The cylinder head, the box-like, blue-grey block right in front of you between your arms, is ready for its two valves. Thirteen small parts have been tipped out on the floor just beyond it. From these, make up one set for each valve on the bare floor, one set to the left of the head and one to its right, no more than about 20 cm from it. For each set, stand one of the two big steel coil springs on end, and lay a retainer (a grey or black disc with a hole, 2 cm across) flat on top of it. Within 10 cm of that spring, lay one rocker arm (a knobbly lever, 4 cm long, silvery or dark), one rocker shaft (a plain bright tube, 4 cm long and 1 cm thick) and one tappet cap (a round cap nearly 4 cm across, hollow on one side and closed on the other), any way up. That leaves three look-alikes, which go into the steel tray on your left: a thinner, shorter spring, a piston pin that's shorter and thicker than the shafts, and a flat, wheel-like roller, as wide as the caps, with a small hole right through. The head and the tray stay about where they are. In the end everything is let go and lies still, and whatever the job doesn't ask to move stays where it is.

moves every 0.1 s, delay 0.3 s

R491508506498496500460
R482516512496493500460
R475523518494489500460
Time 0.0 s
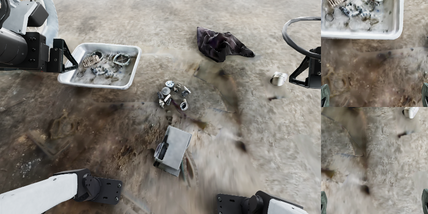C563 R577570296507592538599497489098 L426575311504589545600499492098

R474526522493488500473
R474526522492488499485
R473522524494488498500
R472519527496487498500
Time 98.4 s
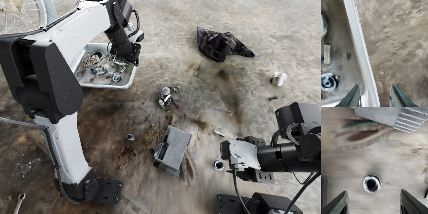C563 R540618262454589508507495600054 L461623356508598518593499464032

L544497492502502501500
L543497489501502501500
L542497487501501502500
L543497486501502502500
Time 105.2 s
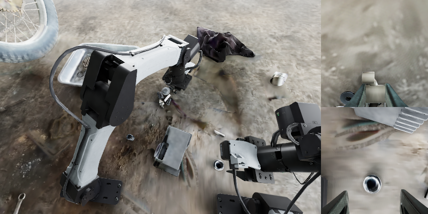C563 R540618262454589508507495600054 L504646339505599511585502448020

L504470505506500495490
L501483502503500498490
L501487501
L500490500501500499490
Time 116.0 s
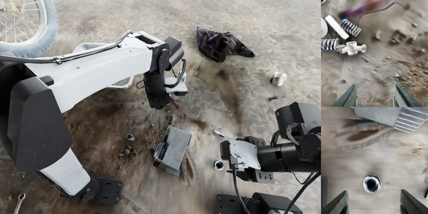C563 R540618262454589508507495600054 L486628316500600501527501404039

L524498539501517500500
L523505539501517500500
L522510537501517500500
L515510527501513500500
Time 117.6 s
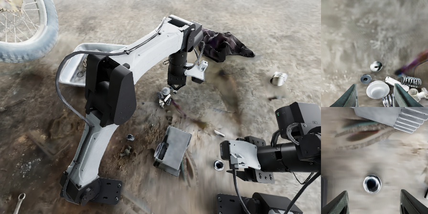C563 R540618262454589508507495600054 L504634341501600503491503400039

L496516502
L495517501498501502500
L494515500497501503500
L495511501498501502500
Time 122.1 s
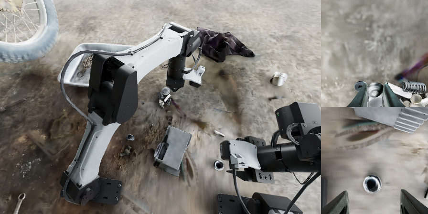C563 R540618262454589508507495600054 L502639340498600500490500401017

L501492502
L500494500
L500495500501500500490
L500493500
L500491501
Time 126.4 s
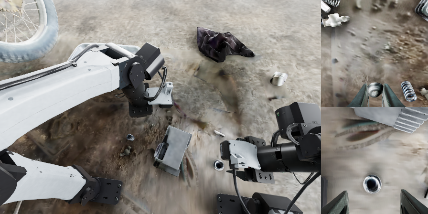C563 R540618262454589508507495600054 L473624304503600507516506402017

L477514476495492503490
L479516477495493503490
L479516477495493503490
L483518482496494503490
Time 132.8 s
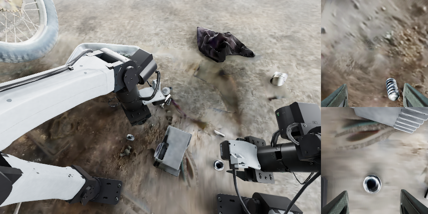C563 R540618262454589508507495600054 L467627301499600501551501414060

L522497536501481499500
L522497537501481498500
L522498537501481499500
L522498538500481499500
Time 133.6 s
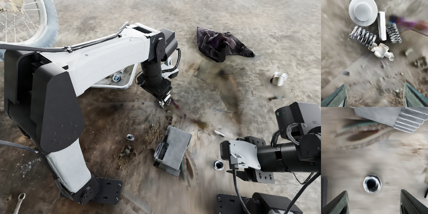C563 R540618262454589508507495600054 L483629322499600501577501436060

L514504527501485499500
L511506523501487499500
L507504518501490499500
L503507513501492499500
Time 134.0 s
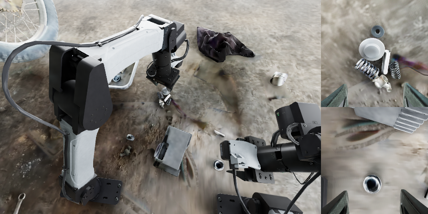C563 R540618262454589508507495600054 L490631332499600501587501450060

L502507511501494499500
L501506510501496499500
L500507508
L499506506500498500500
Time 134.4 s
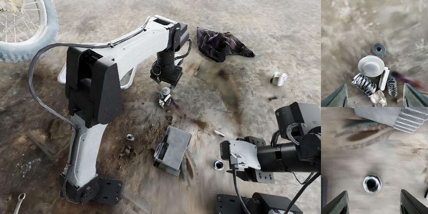C563 R540618262454589508507495600054 L493635335499600501591501458060

L496506502
L495509500498499501500
L494509499498499502500
L494510499498499502500
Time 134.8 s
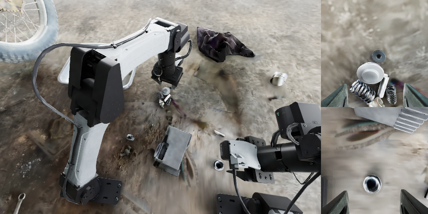C563 R540618262454589508507495600054 L494636337500600502592500460060

L494510500
L495510500
L495508500
L495507500
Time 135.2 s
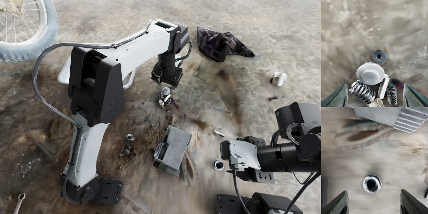C563 R540618262454589508507495600054 L493637336500600501592501460060

L495507501
L495507501
L495506500
L496503501
L497500502
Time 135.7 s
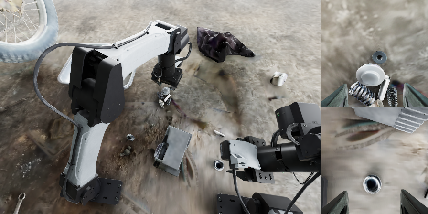C563 R540618262454589508507495600054 L493638336499600501592501460060

L499499501
hold
hold
hold
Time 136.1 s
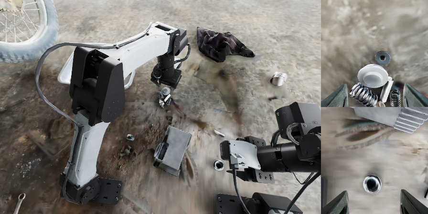C563 R540618262454589508507495600054 L492640336499600499592501461060

L500505501500503500500
L500510501500506500500
L499514501500508500500
L498512499499508501500
L498510498499506501500
L499509499500504500500
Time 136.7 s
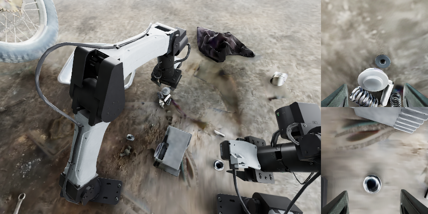C563 R540618262454589508507495600054 L493641337499600501591501459060

L499510499
L498507499
L498506500
L499507500
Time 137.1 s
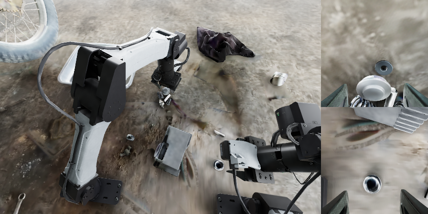C563 R540618262454589508507495600054 L492645337499600500590501456060

L499506499
L498505498
L499503499
L499502499
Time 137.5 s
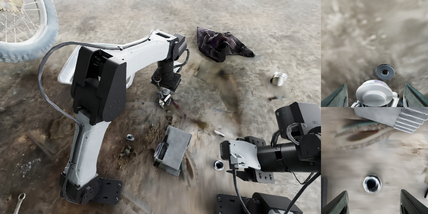C563 R540618262454589508507495600054 L492646337499600501590501456060

hold
hold
L499501500499502501467
L499501500499501501467
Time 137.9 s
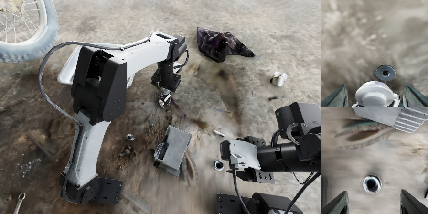C563 R540618262454589508507495600054 L492647337499600500590501456060

L500500500500501500485
L500500501500500500490
L500500500500500500490
L500500500500500500490
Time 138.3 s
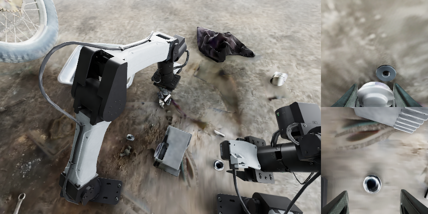C563 R540618262454589508507495600054 L492647337499600500589501454038

L502478504503500498490
L505456508506500496490
L506447509506500496490
L507442511508500495490
L507441509509500494490
L506440508509500494490
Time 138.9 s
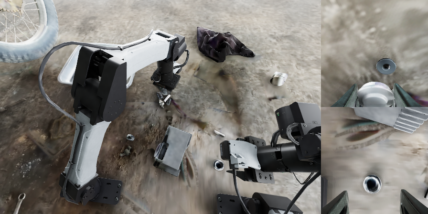C563 R540618262454589508507495600054 L491644336498600498589501454038

L505455507508500495490
L505469507507500495490
L503482503505500497490
L501487502503500498490
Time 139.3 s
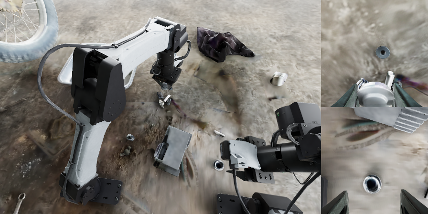C563 R540618262454589508507495600054 L492636337498600499589501454038

L501490501502500498490
L501493500
L501493500
L500495500501499499490
L500496500501499500490
L500498500
hold
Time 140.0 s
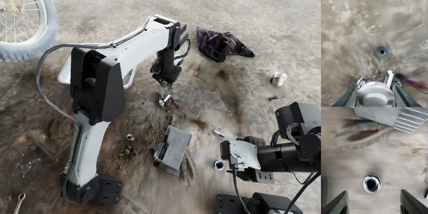C563 R540618262454589508507495600054 L492635337498600499589501454038

L500498499
L501497500
L501497500
L501496500
L501496500
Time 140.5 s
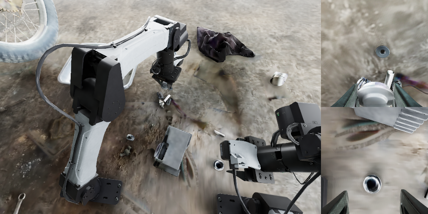C563 R540618262454589508507495600054 L492636336498600499589501454038

L501495500
L501494500
L501494501
L501494501
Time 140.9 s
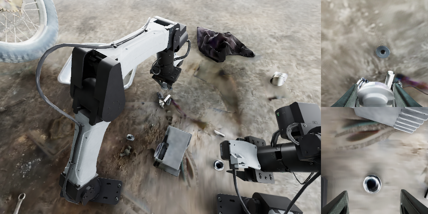C563 R540618262454589508507495600054 L492636336498600498589501454038

L501494501
L501494501
L501494501
L501494501
L501494501
L501495501
L501495501
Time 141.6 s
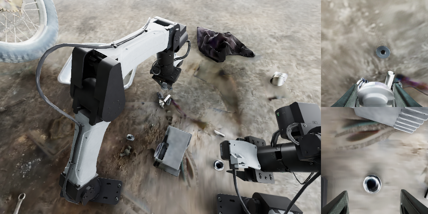C563 R540618262454589508507495600054 L492636336498600498589501454038

L500497500
hold
hold
hold
hold
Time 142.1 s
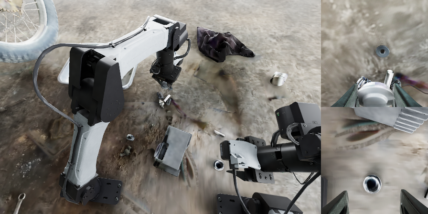C563 R540618262454589508507495600054 L492635337499600500589501454038

hold
L495493490500505500490
L489485480502509499490
L483486471501514500490
L481491467500518501490
L482501469498518503490
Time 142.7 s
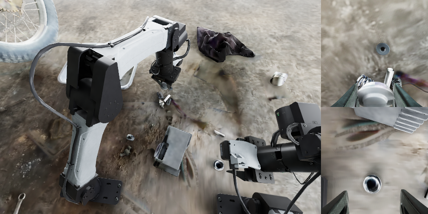C563 R540618262454589508507495600054 L491635335499600500588501453038

L480509467496519505490
L480511465496520505490
L482507468497520505490
L483505467497520505490
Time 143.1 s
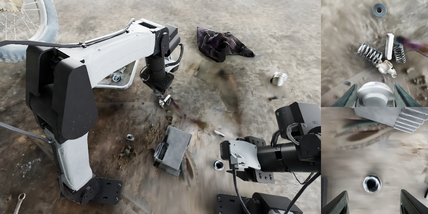C563 R540618262454589508507495600054 L484631325499600500582501443038

L483505466498521505490
L483507468497520505490
L483509468498520505490
L483512469498520505490
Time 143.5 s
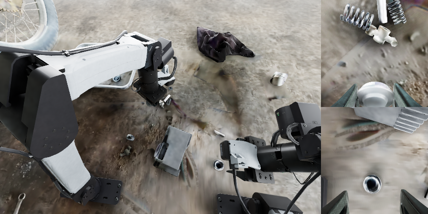C563 R540618262454589508507495600054 L476632314494600497571502430038

L483513469497519505490
L488517478496516505490
L492520486496512505490
L495522490496510505490
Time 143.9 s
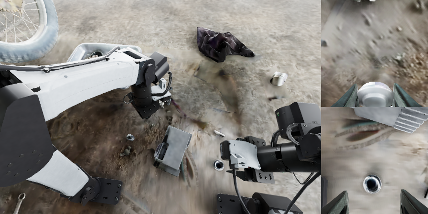C563 R540618262454589508507495600054 L470634304490599496559503419038

L495521491496508505490
L496520492495507505490
L496519492495506505490
L497518492495506505490
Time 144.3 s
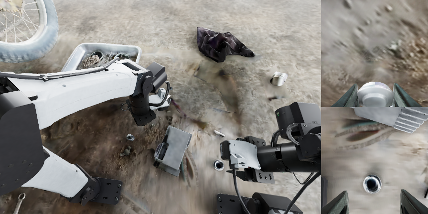C563 R540618262454589508507495600054 L467638301488599496551503414038

L497520492495505505490
L497521493495505505490
L497522494495504504490
L497519493495504504490
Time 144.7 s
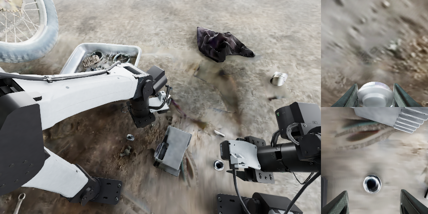C563 R540618262454589508507495600054 L467640300487599497548503412038

L497516493495503504490
L497514494495503504490
L498513494495503504490
L498513494495503504490
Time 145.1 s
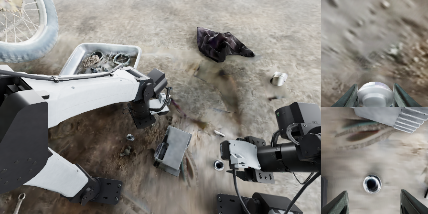C563 R540618262454589508507495600054 L467643300486599497547503412038

L498513494495503504490
L499510496496503503490
L499505498498502502519
L500502499499501501519
L500500500500501500512
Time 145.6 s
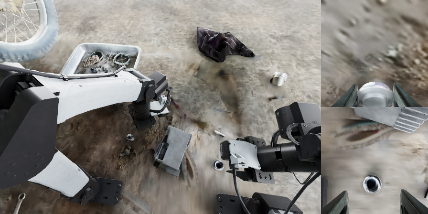C563 R540618262454589508507495600054 L466645299484599494546502411038

hold
hold
hold
hold
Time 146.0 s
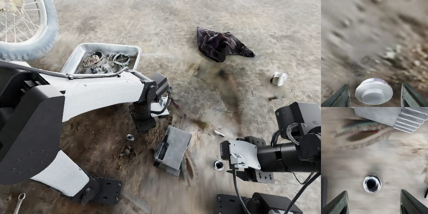C563 R540618262454589508507495600054 L466646298483598493545501411055

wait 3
L504477505503499498500
L508454510506499496500
L516441518508506493487
L525437527511512490487
L529459528507519492493
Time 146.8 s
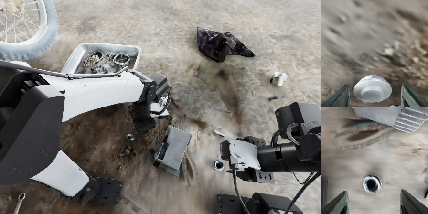C563 R540618262454589508507495600054 L465644297481598491544500410055

L531482527502523495500
L533494529501525496500
L534500529500525496500
L527497522501520495500
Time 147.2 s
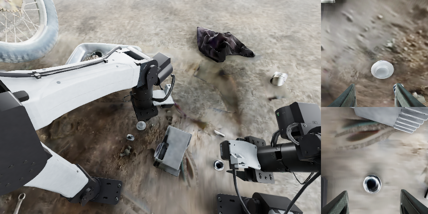C563 R540618262454589508507495600054 L472630305488599499534504406042

L527494521501520495500
L528493521500522495500
L534496526499525494500
L535498526498527493500
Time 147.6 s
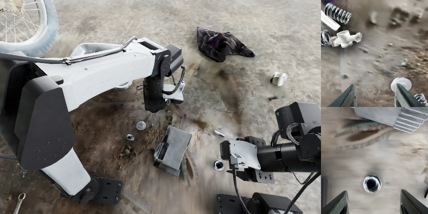C563 R540618262454589508507495600054 L480631315489599502512503401042

L527498517498520494500
L524500514499517494500
L522501514500515494500
L522502514500513494500
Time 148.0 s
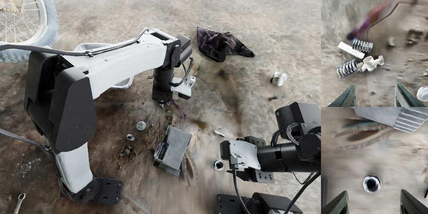C563 R540618262454589508507495600054 L490631324494600504489504401042

L515507507498510495500
L511508503498507496500
L508508500498504497500
L506508499497503497500
